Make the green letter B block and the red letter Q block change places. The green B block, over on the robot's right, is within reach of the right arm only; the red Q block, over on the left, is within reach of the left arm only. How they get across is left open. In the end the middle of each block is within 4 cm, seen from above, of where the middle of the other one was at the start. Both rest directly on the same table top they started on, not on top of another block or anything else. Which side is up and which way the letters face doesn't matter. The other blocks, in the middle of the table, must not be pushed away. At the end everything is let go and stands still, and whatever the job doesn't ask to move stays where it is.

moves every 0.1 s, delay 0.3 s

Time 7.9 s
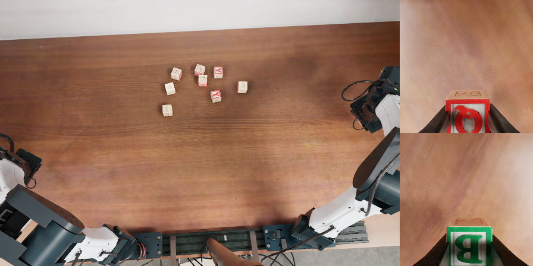C571 R629707334536592518547499412029 L369708291464592517544500590029

R501498503 L498498500
hold
hold
hold
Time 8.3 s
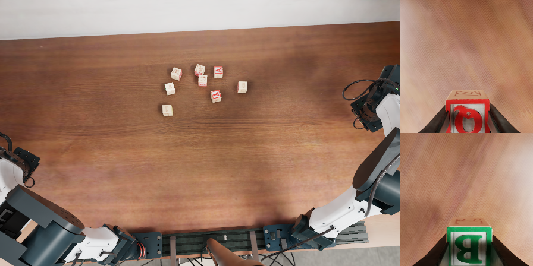C571 R629707334536591518547499412029 L368706292463591518544500590029

hold
R485501500500494500490 L515499499500505500490
R471500500500488500490 L530499499500511500490
R468501498499487500490 L534502497500512500490
R462505498498483501490 L542510496499515498490
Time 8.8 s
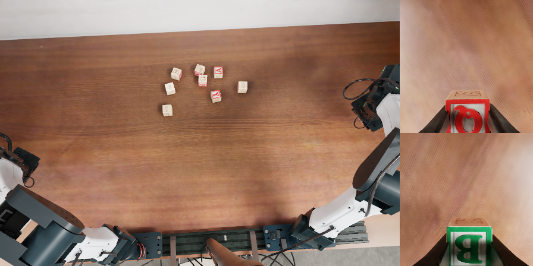C571 R629706335536591519547500412029 L368706292462591518544500590029

R460509496497482501490 L547514496498517496490
R455510495497479501490 L552513498498520496490
R453509496498478501490 L553511498499521496490
R453509495497478501490 L554512497498521496490
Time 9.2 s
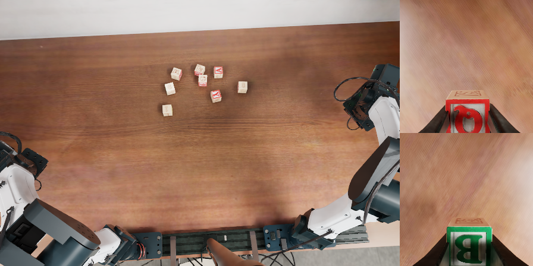C571 R619704335534591525559500419029 L378703291461589523554502584029

R453509495497478501490 L554513496498520495490
R454509495497478500490 L554513496498520495490
R454509494497478500490 L554514495498520495490
R454510494497478500490 L554514495498520496490
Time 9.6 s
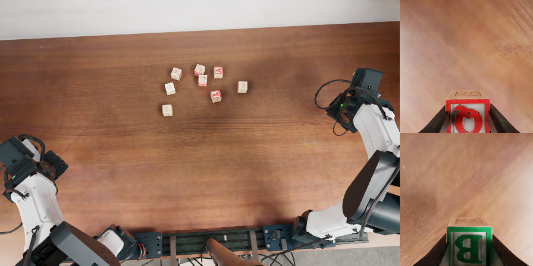C571 R604703335528591532574501433029 L392702292466589530570503571029

R454510494497478500490 L553514495498520496490
R455510493497479500490 L553514494498520495490
R455510493497479500490 L552514494497519495490
R455510493497479500490 L552514493497519495490
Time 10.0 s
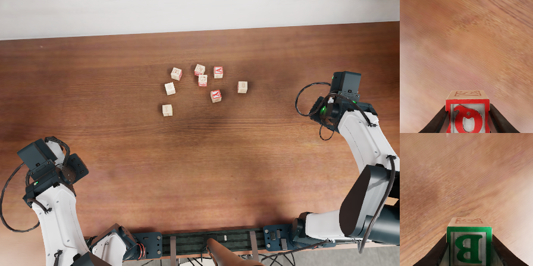C571 R590703335521590537587500450029 L407701292472589537583503555029

R455511492497478500490 L551514493497518496490
R456511492497479500490 L550514492496517496490
R456511492497479500490 L548514491496515496490
R456510492497479500490 L546515490495514497490
